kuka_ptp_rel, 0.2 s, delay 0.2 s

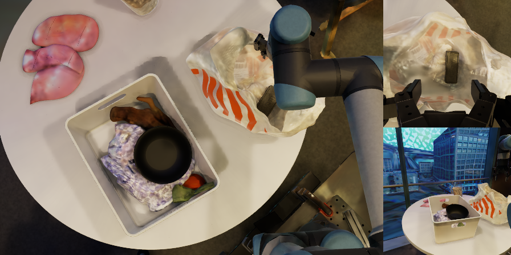R joints -219 -90 109 -110 -95 35, 442 -212 341, -3 -10 -99, -96 -27 6, 64. Camera 328 181 1512, 12 -10 -99, -67 -74 0

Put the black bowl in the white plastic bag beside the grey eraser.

PTP_REL {A1 6.26, A2 0.63, A3 1.70, A4 -2.06, A5 -0.27, A6 2.43}
GRIP(53.3)
